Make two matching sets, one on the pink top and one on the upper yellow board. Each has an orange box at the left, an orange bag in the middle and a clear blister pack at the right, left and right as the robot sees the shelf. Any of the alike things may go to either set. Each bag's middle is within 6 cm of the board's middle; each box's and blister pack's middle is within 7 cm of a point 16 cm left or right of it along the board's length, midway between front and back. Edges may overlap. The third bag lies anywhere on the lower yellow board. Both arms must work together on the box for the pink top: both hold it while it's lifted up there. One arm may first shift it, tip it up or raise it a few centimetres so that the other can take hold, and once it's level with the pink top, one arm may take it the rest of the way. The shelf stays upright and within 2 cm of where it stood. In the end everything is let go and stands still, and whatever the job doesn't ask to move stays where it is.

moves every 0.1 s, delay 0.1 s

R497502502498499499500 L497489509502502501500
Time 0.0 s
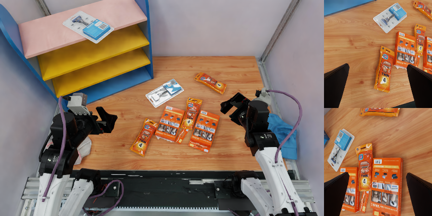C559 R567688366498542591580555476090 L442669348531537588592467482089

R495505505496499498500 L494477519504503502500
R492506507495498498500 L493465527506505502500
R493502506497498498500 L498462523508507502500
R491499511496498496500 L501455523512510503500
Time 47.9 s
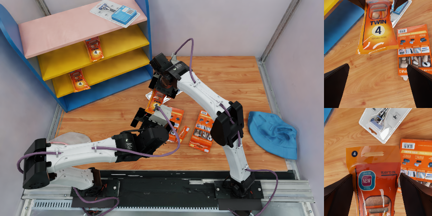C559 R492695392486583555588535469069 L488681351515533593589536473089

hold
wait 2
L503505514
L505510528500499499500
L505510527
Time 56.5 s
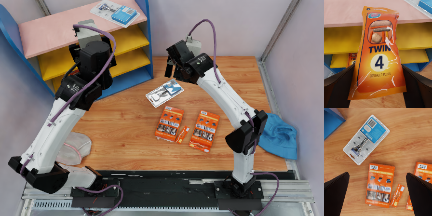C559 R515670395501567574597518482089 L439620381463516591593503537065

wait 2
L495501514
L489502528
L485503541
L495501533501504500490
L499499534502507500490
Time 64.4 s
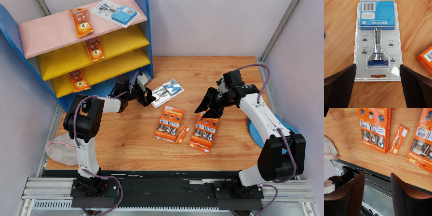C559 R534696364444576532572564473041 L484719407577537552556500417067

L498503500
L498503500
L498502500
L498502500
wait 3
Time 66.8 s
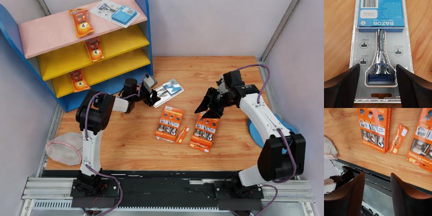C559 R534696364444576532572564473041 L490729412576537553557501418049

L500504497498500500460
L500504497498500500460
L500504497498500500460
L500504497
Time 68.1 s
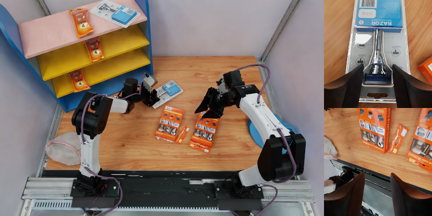C559 R534696364444576532572564473041 L490725407572543554562495422043

L493428487508475499490
L490429488508472499490
L486431491507469499490
L483434491507468500490
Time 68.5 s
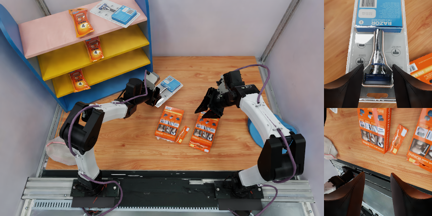C559 R534696364444576532572564473041 L491709401560543568576497435043

L479436492506467500490
L477436493506466500490
L476431497507466499490
L476424501509466498490
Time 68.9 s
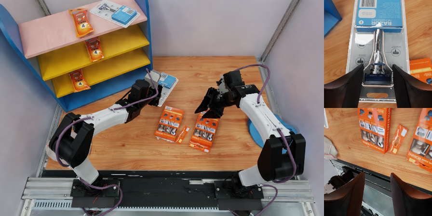C559 R534696364444576532572564473041 L490699395538546580590500456043

L475420502509466498490
L472421501509466498490
L470424500508465498490
L468428499507465499490
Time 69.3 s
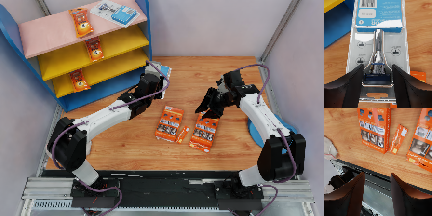C559 R534696364444576532572564473041 L488683394515544589598502482043

L466432499506465500490
L465439499505466501490
L464447498503466502490
L462450496502466503490
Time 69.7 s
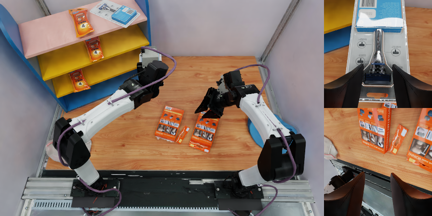C559 R534696364444576532572564473041 L484664395490540591599500511043

L467462494502474504490
L470476492502482504490
L473488490501489505490
L479487493502493504490
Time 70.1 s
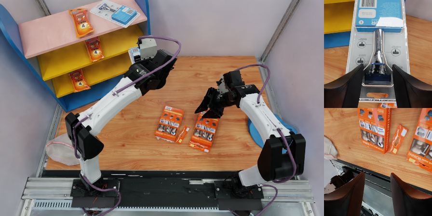C559 R534696364444576532572564473041 L480656395472541587595501531043

L484483497504495502490
L487481499505495501490
L489481500506496501490
L491483500505497500490
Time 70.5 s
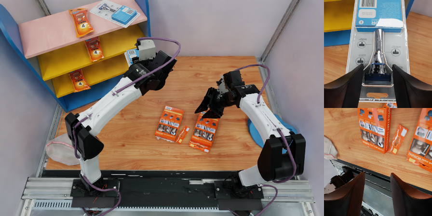C559 R534696364444576532572564473041 L478656394467541585594504534043

L494490500503498500490
L496492500
L497493500
L498494500
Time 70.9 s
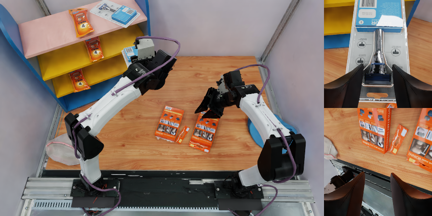C559 R534696364444576532572564473041 L476654394465539585593504536043

L498495500
L499496500
L500498500
hold
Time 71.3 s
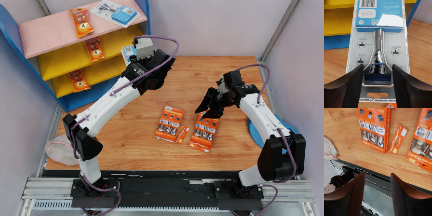C559 R534696364444576532572564473041 L476653394465538586593503537043

L502501501
L502501501
L502501501
L501501501
L501503501
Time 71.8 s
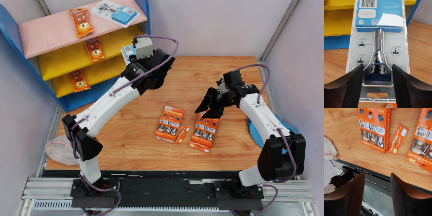C559 R534696364444576532572564473041 L476652394466538586593502536043

L501503501
L502503500
L496505514
L491506528
L486508540
L491510534
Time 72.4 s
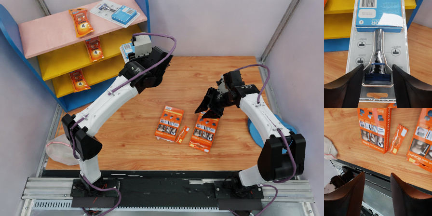C559 R534696364444576532572564473041 L473651397465537586593501537043

L496513536498503500490
L499513538498505500490
L497512545499505500490
L498511536499504500490
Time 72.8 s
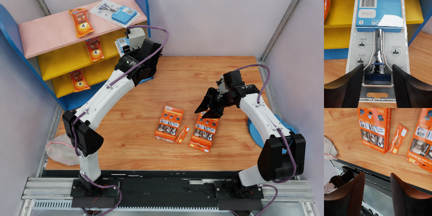C559 R534696364444576532572564473041 L468652407464537586592502538043

L496511538499503500490
L498511539498504499490
L497510543499504499490
L494515547498504499490
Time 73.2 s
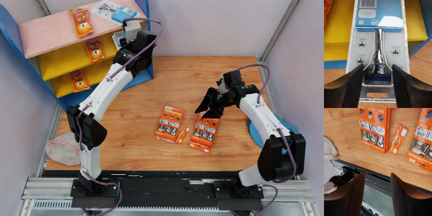C559 R534696364444576532572564473041 L464653418464537586592502538043

L490520547498504500490
L496517537498504500490
L500518530498505499490
L502516527499505499490
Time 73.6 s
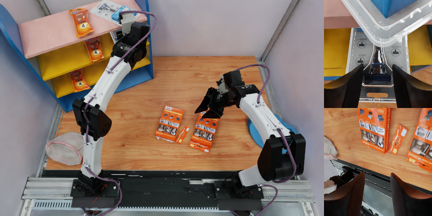C559 R534696364444576532572564473041 L459656431463537585592503539043

L503515522499504499490
L505516518499504499490
L505514513499503499490
L505511509500503498490
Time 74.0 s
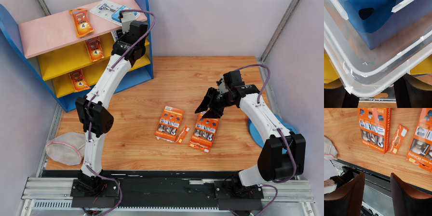C559 R534696364444576532572564473041 L458658435464538585593503537043

L506510506500503498524
L507510504499502498524
L511510489498502499523
L516508474498502499500
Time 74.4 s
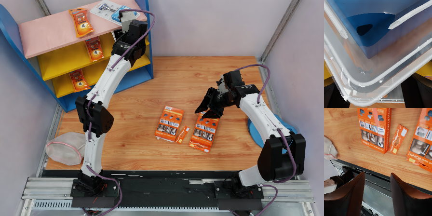C559 R534696364444576532572564473041 L459658436465536586593502537065

L518509461497503499500
L523504452498505498500
L520505464499505498500
L517512468499507496500
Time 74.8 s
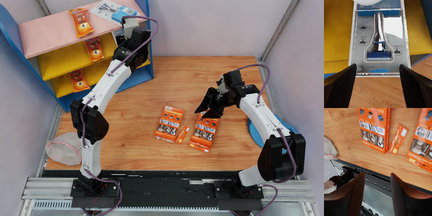C559 R534696364444576532572564473041 L462659425467538586594504534066

L515520470499509495500
L517534468498514494500
L523536468499519491500
L524526479500518491500
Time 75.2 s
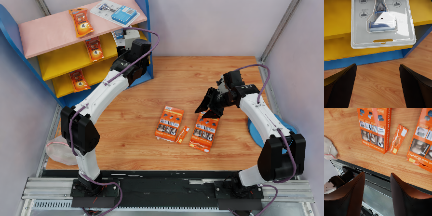C559 R534696364444576532572564473041 L463664416472540587596505529066

L525527483500520491460
L526531484500522491460
L523535483498521493460
L523537480498523492472
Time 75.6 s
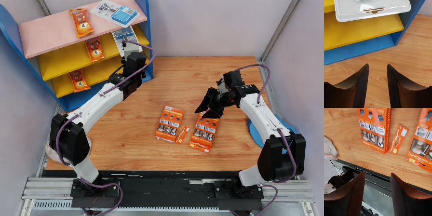C559 R534696364444576532572564473041 L467673408490543590599497513025

L524534481499524491477
L521532482499522492492
L521533481499523492500
L520533481499524491500
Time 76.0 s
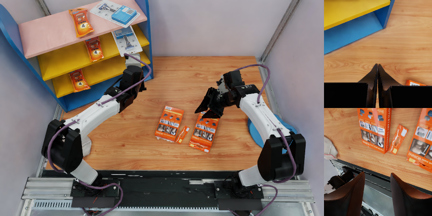C559 R534696364444576532572564473041 L471684402509545589600492494000

L518531481499522492500
L519533478499523492500
L521532477499525491500
L519530478499523492500
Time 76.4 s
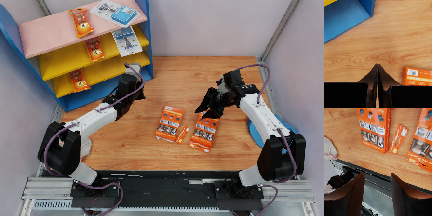C559 R534696364444576532572564473041 L474693397526546585597486478000

R493508501 L519532476499524492500
R486517502 L521532475500525491500
R484520502 L519530475500523492500
R477530501 L518531475499522493500
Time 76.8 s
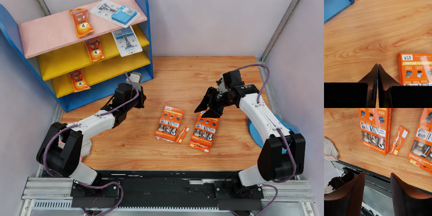C559 R533696365444576533571565473041 L476703391543545578590480462000

R472537501 L518530477499522493500
R469540503 L517535476498522494500
R474534504 L514534477497519495500
R478528506 L513530477497518495500
